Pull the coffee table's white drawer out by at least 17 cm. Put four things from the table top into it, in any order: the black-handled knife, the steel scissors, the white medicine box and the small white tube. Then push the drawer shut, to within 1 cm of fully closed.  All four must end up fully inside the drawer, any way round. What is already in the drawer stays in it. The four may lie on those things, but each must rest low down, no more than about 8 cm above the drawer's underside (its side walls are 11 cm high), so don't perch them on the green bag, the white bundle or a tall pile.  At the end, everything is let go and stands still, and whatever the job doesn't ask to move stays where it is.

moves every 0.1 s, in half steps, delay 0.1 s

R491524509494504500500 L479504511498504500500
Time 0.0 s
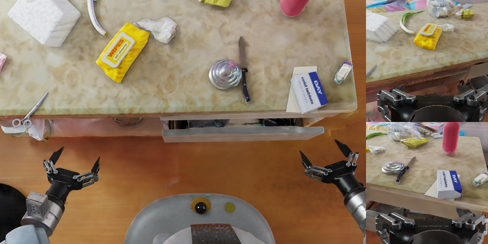C577 R591737292473557577595503532104e589700146 L429738285518559579597502476104e444702143

R481550519490508497500 L459508519496508502500
R470560528488508497500e533514522 L440512528494510504488e400496532
R468562528488510499500e540514527 L438514528494510502488e396486534
R468564524486508497500 L434516528494510504491
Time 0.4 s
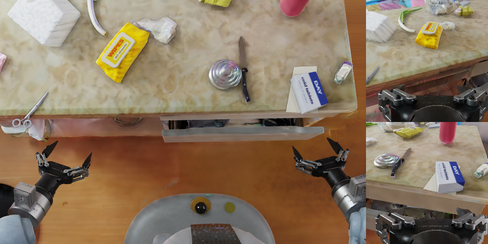C577 R588747296479563575597503525104e591703149 L422740289523561576595501470098e434702147

R475544516492504500500 L455512519496506502500
R479540521492504500500 L455510521496506502491
R481556523488510497500e621476548 L450512525496508502491e424472533
R471570522486508495500 L436512530494510504494e411464541
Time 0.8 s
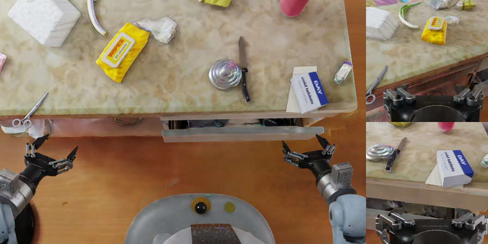C577 R584757301484568571598503519104e600705155 L413742294527563573593502464088e420700153

R475550512490502497500 L455516515494506502500
R477546515490504499500e560502560 L457512517496506500491
R479556521488508497500e561510578 L452514523494510500491e437468540
R470566526486508495500 L436514530494510504494e425458551
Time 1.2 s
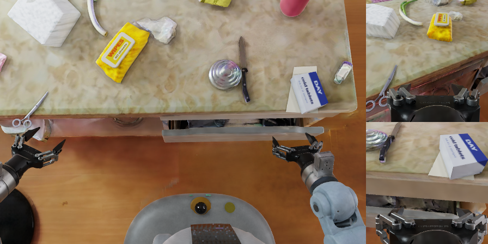C577 R580768304489574566599503513104e616704167 L404744298530566569591501459080e407695160

R479546519492506498500 L455514517494506504500
R481544521492504498500e516522561 L457514517494506502492
R484556525488508497500e517526577 L450512525494510500492
R482564533486510495500 L436512530494510502494
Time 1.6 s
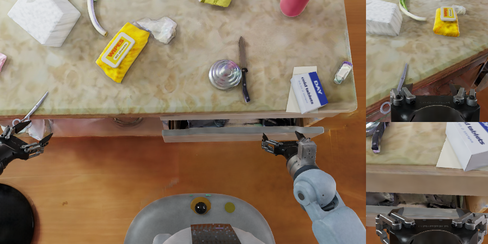C577 R576778308494579561600502508104e620709180 L394746303534569564588501453073e396689169

R487544523492506498500 L455512519496506502500
R488544525e511510553 L455512519496506502491e465468542
R494554534e516506559 L450514523494508500491e458460556
R498562536 L436514526494508504493
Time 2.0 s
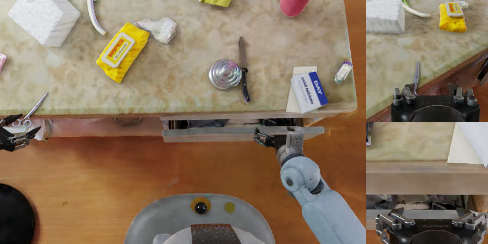C577 R573790315497582558600501504104e621714193 L384748309538571559584500446063e387682180

R496546526 L453514517494506502500
R499538522e511500545 L478508507
R499534524e519494549 L492502502
R505532522
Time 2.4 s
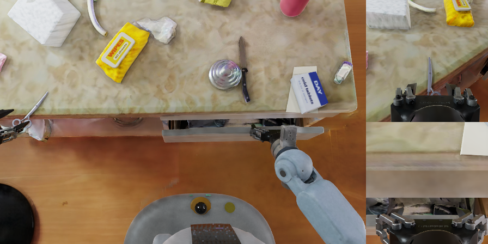C577 R572798320497582557600501504104e622715201 L378749311539573556583499444061e383678187

R501528516
R501522512e510496533
R499516510e516490535
R503512510
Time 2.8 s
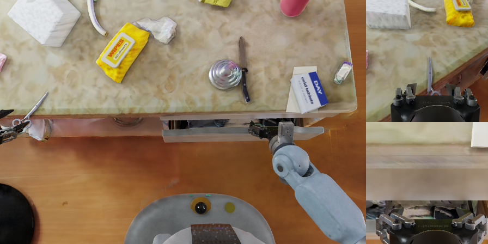C577 R572802323497582557600501504104e624715207 L378749311539573556583499444061e383678187

R502512508
R500510508
R500510508e510492527
R498510508e512490529
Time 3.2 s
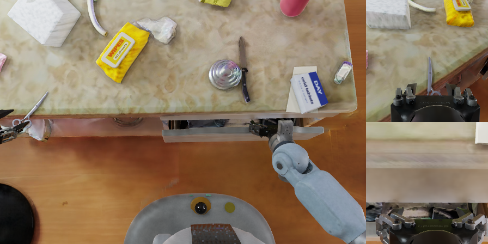C577 R572804324497582557600501504104e625714210 L378749311539573556583499444061e383678187

R504508506
R500504502
hold
hold
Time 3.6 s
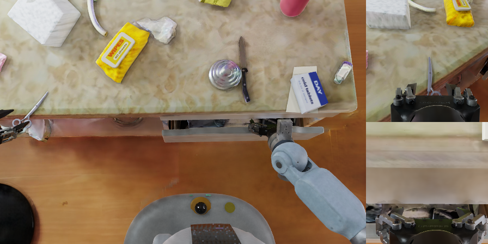C577 R572805325497582557600500504104e626713212 L378749311539573556583499444061e383678187

hold
R501500486
R500500470
R503502452
R501500448
R502504430
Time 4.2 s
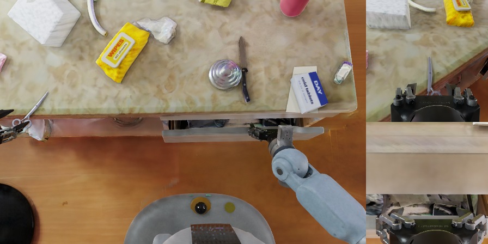C577 R573804319497581559600501504104e628710208 L378749311539573556583499444061e383678187

R501510414e524470463
R501512426e520476473
R501512426494498500500
R499508422
